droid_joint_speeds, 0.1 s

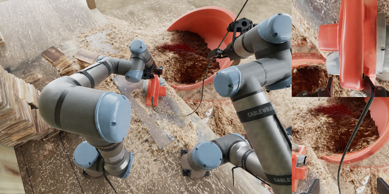R joints -71 -53 -111 -76 81 16, 375 -328 417, 52 0 -86, 0 -100 0, 88. L joints -102 -96 -115 -42 73 174, 491 -51 147, 20 -33 -92, 18 94 -30, 52. Camera -150 14 926, 52 -1 -85, 1 -100 1

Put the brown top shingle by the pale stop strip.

[0.00, 0.00, 0.00, 0.00, 0.00, 0.00, 0.00, 0.01, 0.08, 0.08, -0.17, -0.01, 0.02, 0.42]
